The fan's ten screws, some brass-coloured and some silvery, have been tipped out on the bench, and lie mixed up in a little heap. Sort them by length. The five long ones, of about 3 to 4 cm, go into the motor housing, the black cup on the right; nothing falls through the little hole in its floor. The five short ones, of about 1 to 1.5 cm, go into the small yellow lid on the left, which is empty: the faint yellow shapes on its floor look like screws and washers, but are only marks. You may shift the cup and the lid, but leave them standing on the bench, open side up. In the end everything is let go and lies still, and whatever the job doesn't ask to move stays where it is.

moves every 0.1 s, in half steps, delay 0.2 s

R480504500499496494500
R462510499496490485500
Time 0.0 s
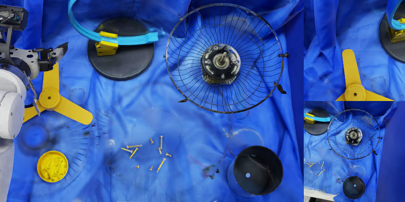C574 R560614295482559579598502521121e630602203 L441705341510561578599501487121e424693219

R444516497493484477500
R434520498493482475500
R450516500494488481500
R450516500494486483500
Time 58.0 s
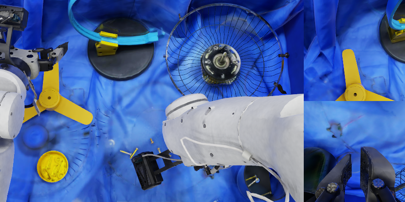C574 R524728283504600497464505593009e548593263 L441705341510561578599501487121e424693219

R451532504498478504505
R451534504498478504500
R444540509498472504500e493560521
R453534506500478502500e505556523
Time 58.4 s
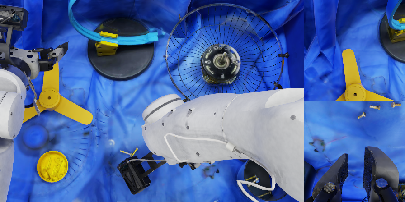C574 R514734286503600498447504585017e546603268 L441705341510561578599501487121e424693219

R455532502500482504500
R453532504498478504500
R453532502498478502500
R470522500500488502500e503540510
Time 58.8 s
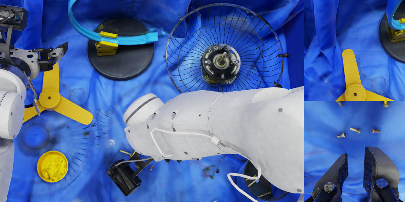C574 R505740289502600498433503574017e545612271 L441705341510561578599501487121e424693219

R478518499500494500500e511536511
R478518499498496502500
R474516499498494502500
R480514498
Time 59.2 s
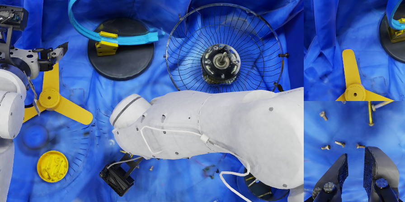C574 R500744290502600499427503569017e544619272 L441705341510561578599501487121e424693219

R482512498500496502500
R486512496
R488510499500496500500e502522502
R486510498e502524502
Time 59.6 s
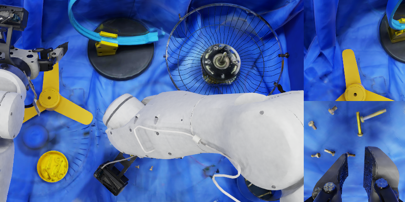C574 R495746291501600498425502566017e542623272 L441705341510561578599501487121e424693219

R484510496
R491506495
R497504496
R499502496
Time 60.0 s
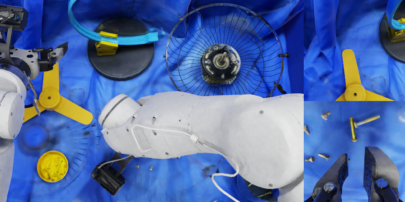C574 R494748292501600499424502565017e542625272 L441705341510561578599501487121e424693219

R499502496
R497502496
R497502496
R497502494
R497504494
R497504494
R497502494
R499502496
R499502496
R499502496
R497502496
R497502496
R499502496
R499502496
R499502496
R499502496
R499502496
R499500496
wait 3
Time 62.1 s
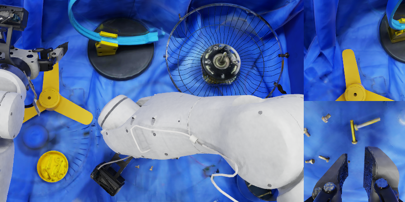C574 R493748291501600498424502565017e542626272 L441705341510561578599501487121e424693219

hold
R500508500496498503500
R500518498491496507500
R504526499489498507500
R506528499491498507500
R504524499496500503500
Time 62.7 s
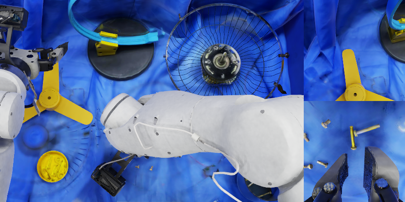C574 R493750290498600494422502563017e543628273 L441705341510561578599501487121e424693219

R504520500
R502514500
R502510500
R502506500500500500484e490498497
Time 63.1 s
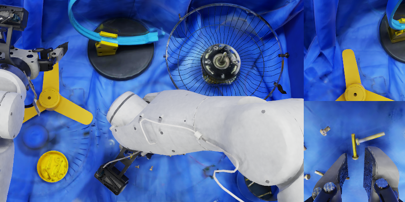C574 R493754290496600491422502563017e544632273 L441705341510561578599501487121e424693219

R502504502500500500484e490496497
R501502504500500500492
R501500504
hold
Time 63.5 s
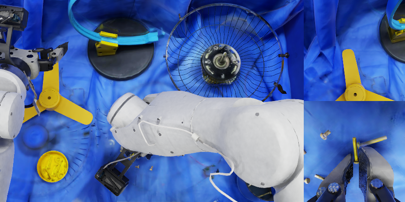C574 R493755290495599491422502563006e542632273 L441705341510561578599501487121e424693219

hold
R502486500
R502470500
R501440504
R501420506
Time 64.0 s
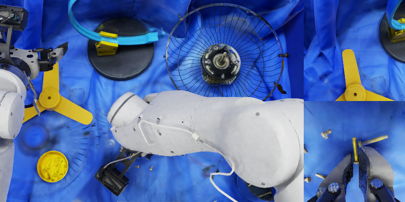C574 R493754290495599491422502563006e543630273 L441705341510561578599501487121e424693219

R503412506502510500496
R505414505500520498496
R514416504500522498496
R518416502500524498496
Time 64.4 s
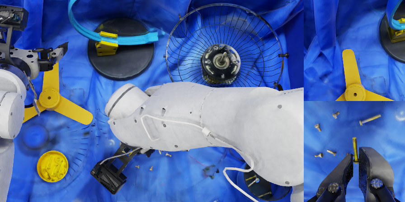C574 R494739289495599490426503567006e546618273 L441705341510561578599501487121e424693219

R526418499500524498496
R531420498502524498496
R520452502502514500496
R505480505
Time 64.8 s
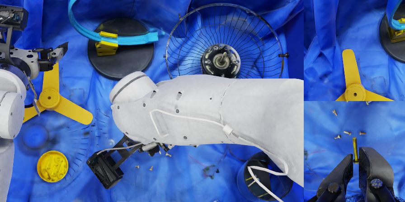C574 R498724288495599490439505579006e550606270 L441705341510561578599501487121e424693219

hold
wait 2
R514502498500502498496e502494498
R554514489499512494496e507482493
R605526479497528490496e512466485
